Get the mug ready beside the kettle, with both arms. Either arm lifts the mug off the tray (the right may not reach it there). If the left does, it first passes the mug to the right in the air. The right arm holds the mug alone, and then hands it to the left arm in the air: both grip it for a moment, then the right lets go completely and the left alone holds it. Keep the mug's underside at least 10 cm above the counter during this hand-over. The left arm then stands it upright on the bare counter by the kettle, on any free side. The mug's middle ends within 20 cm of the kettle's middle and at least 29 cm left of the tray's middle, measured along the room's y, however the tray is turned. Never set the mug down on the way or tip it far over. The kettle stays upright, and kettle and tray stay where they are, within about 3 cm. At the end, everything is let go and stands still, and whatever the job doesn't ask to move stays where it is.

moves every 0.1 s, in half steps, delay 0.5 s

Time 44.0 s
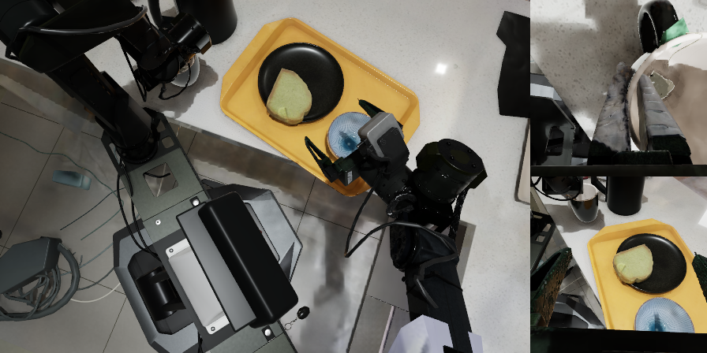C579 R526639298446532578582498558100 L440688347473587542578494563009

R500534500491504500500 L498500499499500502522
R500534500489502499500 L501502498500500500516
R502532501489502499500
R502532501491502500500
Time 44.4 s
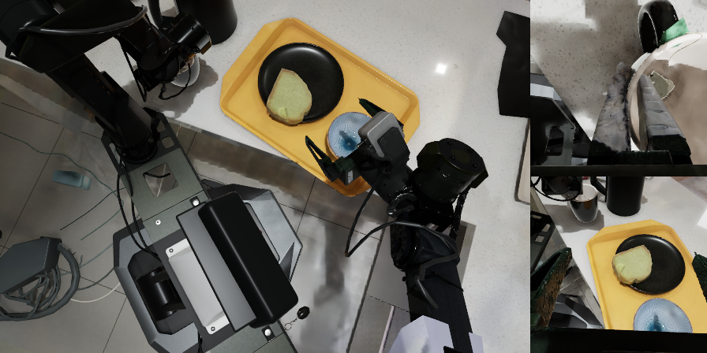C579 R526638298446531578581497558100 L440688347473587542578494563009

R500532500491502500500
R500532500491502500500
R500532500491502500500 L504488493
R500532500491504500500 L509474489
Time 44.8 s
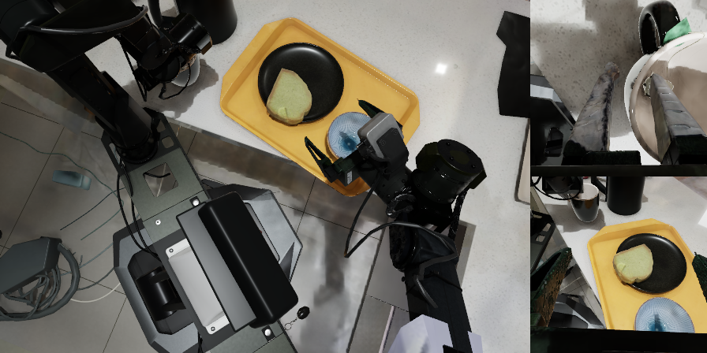C579 R526639298446531578582498558100 L440688347472586543577494563029

R500534500491504500500 L515452485500502500507
R500534500491502500500 L520438484501502498507
R501532498489502499500 L522432485
R502532501489502499500 L519432486
R502532501492502498500 L515440490
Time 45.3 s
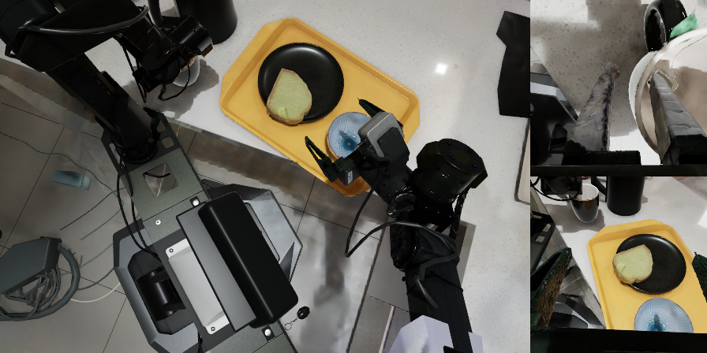C579 R526638298446531578582498558100 L440687345470586541577496564029

R502532501492502498500 L513448493
R500534500491502500500 L508470498
R502532501491504500500 L504488500
R502532501491504500500
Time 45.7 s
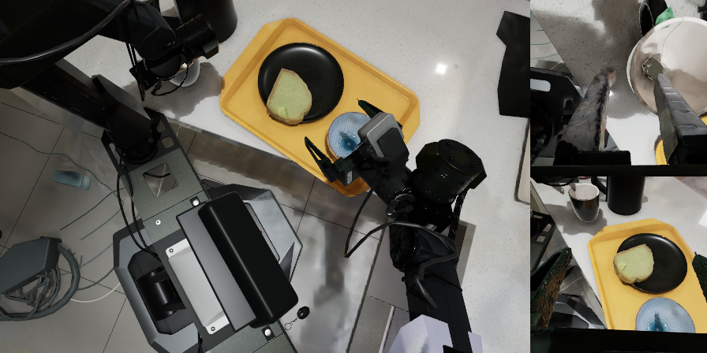C579 R526639298445532578582499558100 L443675341470586540577497564036

R500534500491502500500
R500534500489502499500
R500534500489502499500
R500534500491502500500
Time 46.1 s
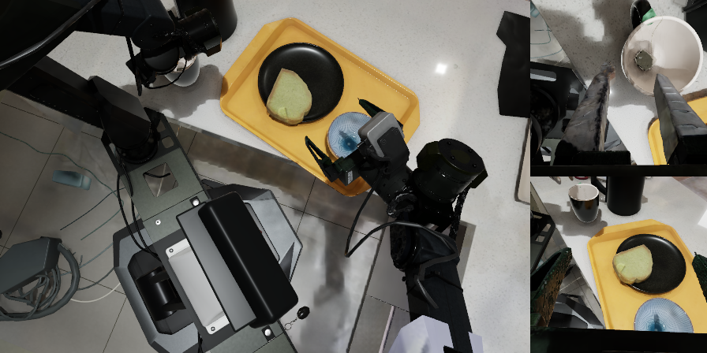C579 R526638298446531578582497558100 L445669341471586541577496563036

R502532501492502498500
R502532501492502498500
R500532500491504500500
R501534498491504500500
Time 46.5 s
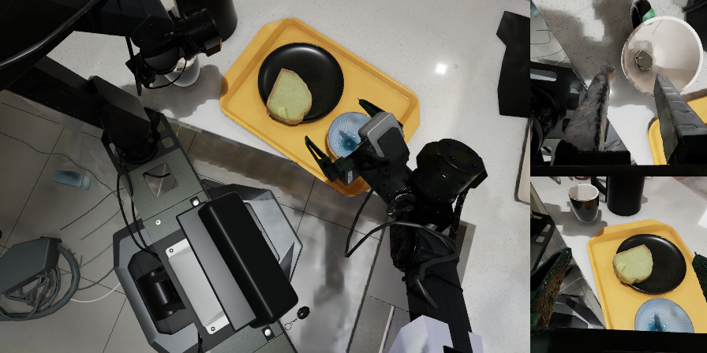C579 R526639298446531578582498558100 L444668341471586541577496563036

R500534500491502500500
R500532500489502499500
R502532501489502499500
R500532500491502500500
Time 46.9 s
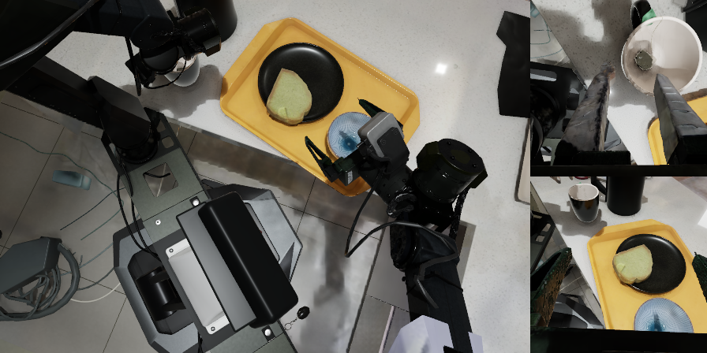C579 R526638298446531578582497558100 L444668341471586541577495563036

R502532501492502498500
R502532501492502498500
R502532501491504500500
R500534500491504500500
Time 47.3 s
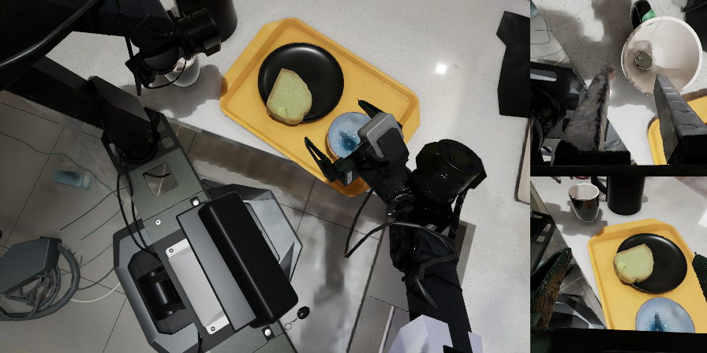C579 R526639298445531578582498558100 L444668341471586541577495563036

R500532500491502500500
R501534498489502499500
R500534500489502499500
R500532500491502500500
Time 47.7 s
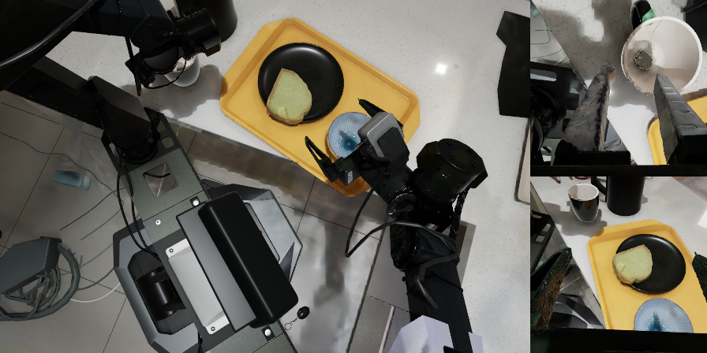C579 R526638298446531578582497558100 L444668341471586541577495563036

R502532501491502500500
R502532501491504500500
R502532501491504500500
R500532500492502498500
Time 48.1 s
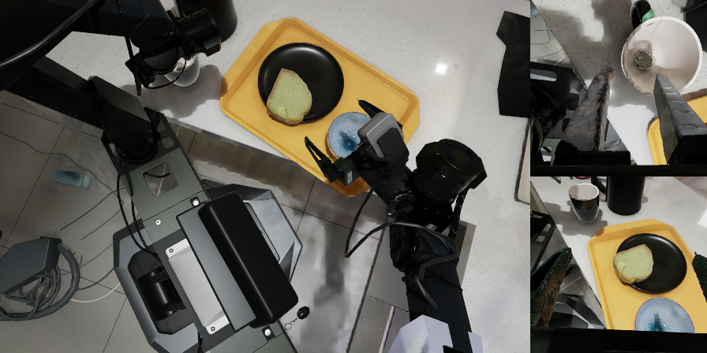C579 R526639298445531578581498558100 L444668341471586541577495563036

R500534500491502500500
R500534500489502499500
R500534500489502499500
R500534500491502500500
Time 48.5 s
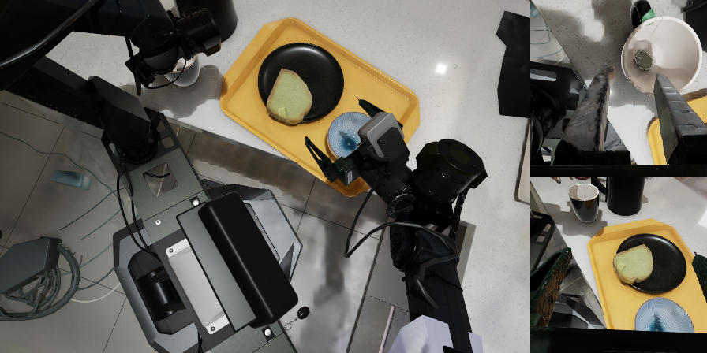C579 R526638298446531578582498558100 L444668341471586541577495563036

R502532501491502500500
R502532501492504498500
R502534501491504500500
R500532500491502500500
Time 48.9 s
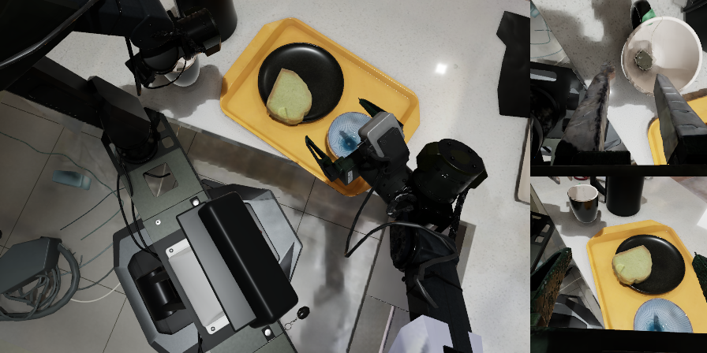C579 R526638298446531578582497558100 L444668341471586541577495563036

done
